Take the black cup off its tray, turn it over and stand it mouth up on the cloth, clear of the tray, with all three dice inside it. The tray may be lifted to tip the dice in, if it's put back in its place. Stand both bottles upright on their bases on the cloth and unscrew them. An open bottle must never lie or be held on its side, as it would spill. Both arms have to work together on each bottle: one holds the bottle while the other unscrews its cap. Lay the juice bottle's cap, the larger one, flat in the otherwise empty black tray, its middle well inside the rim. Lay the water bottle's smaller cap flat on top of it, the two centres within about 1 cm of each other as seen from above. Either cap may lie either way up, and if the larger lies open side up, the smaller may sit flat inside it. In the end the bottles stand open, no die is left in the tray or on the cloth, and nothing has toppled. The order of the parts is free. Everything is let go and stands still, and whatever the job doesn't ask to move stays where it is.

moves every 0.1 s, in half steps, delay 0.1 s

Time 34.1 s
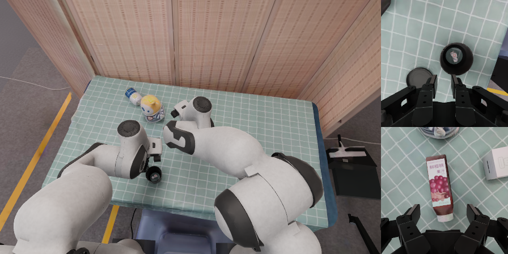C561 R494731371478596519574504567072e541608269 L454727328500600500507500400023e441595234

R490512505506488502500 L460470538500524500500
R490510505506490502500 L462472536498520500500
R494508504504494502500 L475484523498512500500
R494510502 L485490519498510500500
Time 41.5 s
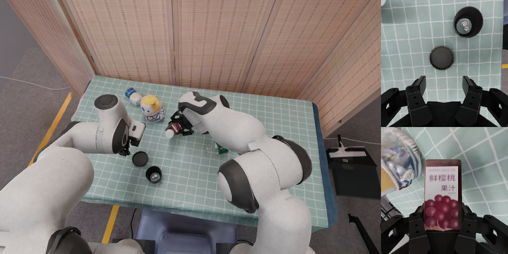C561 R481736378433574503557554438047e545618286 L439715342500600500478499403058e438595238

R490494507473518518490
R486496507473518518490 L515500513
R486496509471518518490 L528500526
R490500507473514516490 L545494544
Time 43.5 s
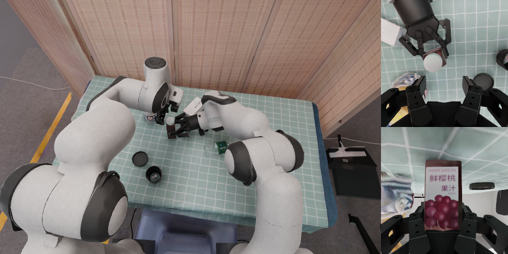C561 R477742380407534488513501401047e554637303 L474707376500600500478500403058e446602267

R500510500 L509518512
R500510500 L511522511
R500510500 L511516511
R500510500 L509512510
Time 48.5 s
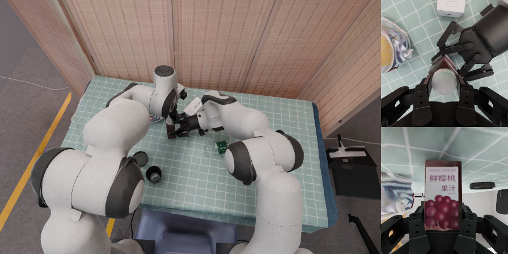C561 R476742380406533488513500401047e554638303 L479721381500600500587500451038e452608277

R502508500 L502500498500428500490
R502508500 L504500498500428500490
R502508500 L504500498500428500490
R502508500 L504504498500428500490
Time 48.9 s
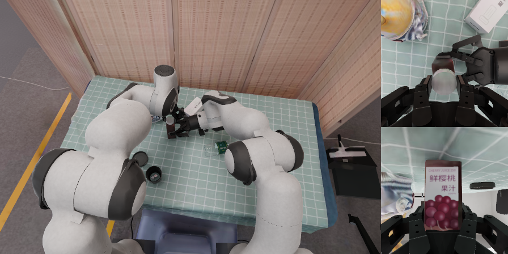C561 R476742380406533488513500401047e554638303 L479720381500600500600500506038e453607276

R502508500 L504494498498460498490
R502508500 L504482500498494500490
R502508500 L504466498
R502508500 L504454498
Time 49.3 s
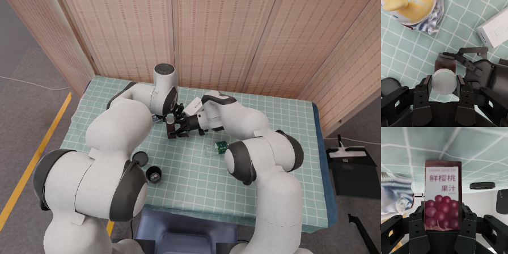C561 R476742380406533488513500401047e554638303 L480718381500600500596500529038e454607275

R502508500 L500474496
R502508500 L498496498
R502508500 L500508500
R502508500 L502504502
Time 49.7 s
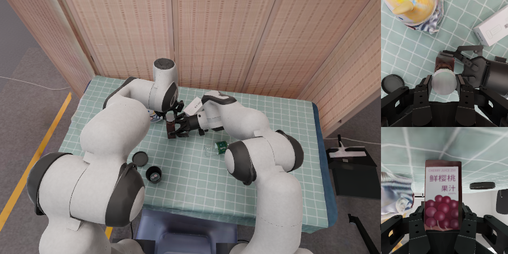C561 R476742380406533488513500401047e554638303 L480713381500600499596500529038e453606273

R502508500
R502508500
R502508500
R502508500
R502508500500500498538 L487502487
R502508500500500498538 L475502475
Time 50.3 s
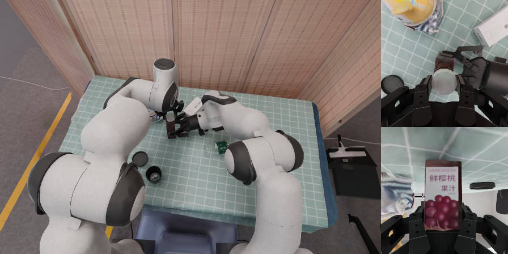C561 R476742380406533488513500401047e554638303 L480714381500600499596500529038e452605273

R502508500500500498538 L456502458502508498490
R500500498498500500531 L447502453502516498490
R500494500500500500523 L464504464502512500490
R522492503500500500515 L466504468502514500490
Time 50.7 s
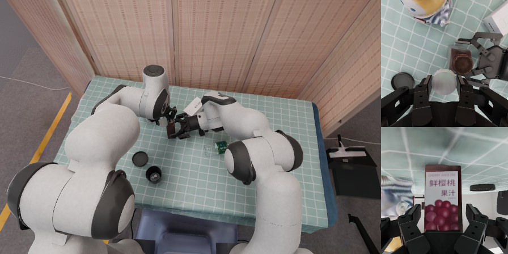C561 R477743380407534489512500401074e554638304 L471714373500600499597500523038e448602267

R544492503500500500507 L462504462500518500490
R540490500 L464502464500512500490
R546488497500498494500 L462502468502514500490
R552490497501498486500 L464510462502520500490
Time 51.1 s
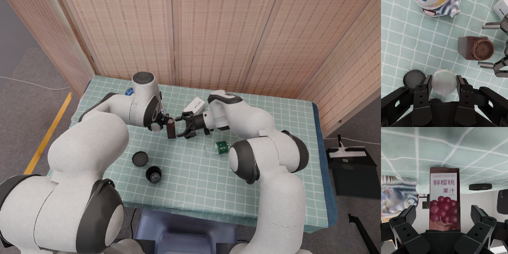C561 R484742381407534489512500401085e557637303 L464715366500600499599500512038e445599261

R546488499499498488500 L466512466500512500490
R538490494501498482500 L460512466502512500490
R531500490502498472500 L462516464502520500490
R522494493503500476500 L468518468502512500490
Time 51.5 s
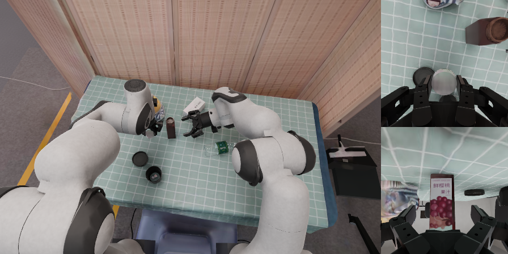C561 R494741382412546488513500401085e558632300 L457718359500600499600500500038e442598256

R533486484503498480500 L466524470502512500490
R557500479503496474500 L468532470500520500490
R547498483503498478500 L472530474500512500490
R539486482503498480500 L475530479502510500490
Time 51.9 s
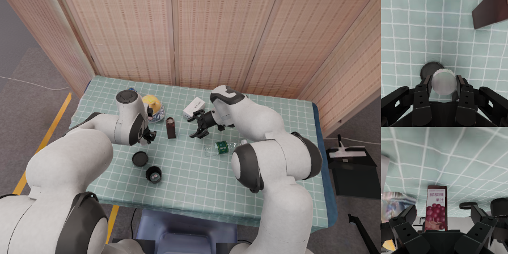C561 R502739379422561489514500401085e556625294 L450724352500600499599500489038e440597254

R553496475503498476500 L485534483502516500490
R559494475503498478500 L483542479500514500490
R559484475503498480500 L479544485500514500490
R561490475503496478500 L483540491502516498490
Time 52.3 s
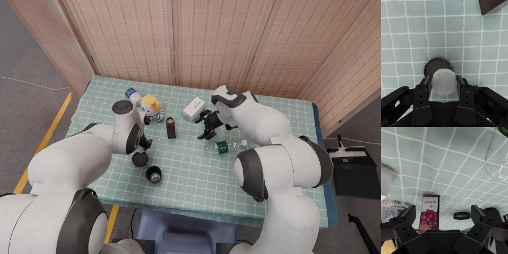C561 R513737376432573490516501401085e556618288 L446731348500600499598500479038e440597255

R565490472503496476500 L485546489502514498490
R565486472503498480500 L485552487500514500490
R567488472503498480500 L489548491500514500490
R566492470503496480500 L492546494502514500490
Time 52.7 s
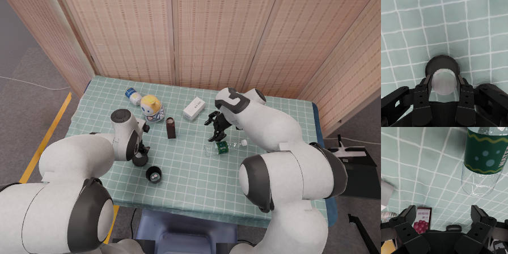C561 R526735371445583490519501402085e557612281 L442741345500600499595500469038e441599261

R565490472503496480500 L494548494502510498490
R561488475503498484500 L496544496500506498490
R555490477501498486500 L498536500500506500490
R541494482501498490500 L500524502
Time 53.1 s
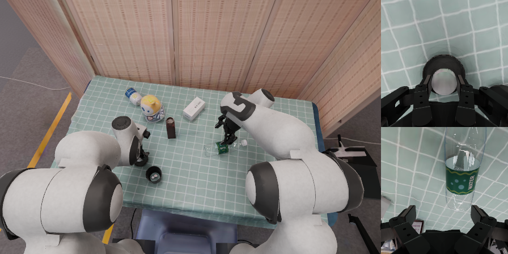C561 R540733366456589491521501402085e559607275 L441750344500600499593500462038e443602268

R529500484501498490500 L500516502
R525504485502498492500 L500512500
R525506485500498492500 L498510502
R519504489 L500508502
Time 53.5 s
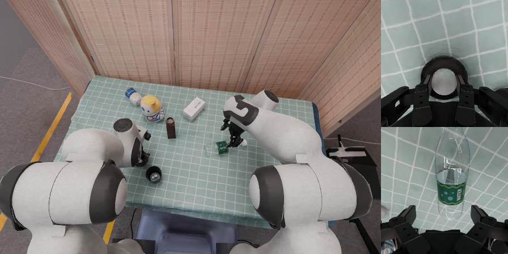C561 R546733363462592492523501403085e560606272 L441754344500600499592500461038e444603271

R516502491500500496500 L500508502
R514502491500500496500 L500506502
R516500491500500496500 L500506502
R514502491500500496500 L500506502
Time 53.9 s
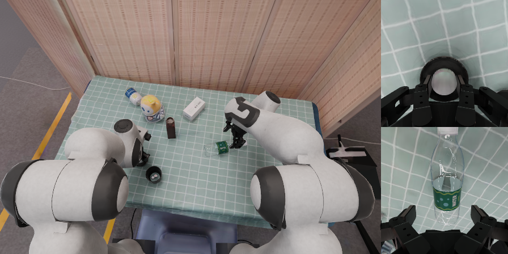C561 R550734362465593491524500403085e560605272 L441755344500600499592500461038e444604272

R514502491502500496500 L500506502
R508500492 L500504502
R504498494
hold
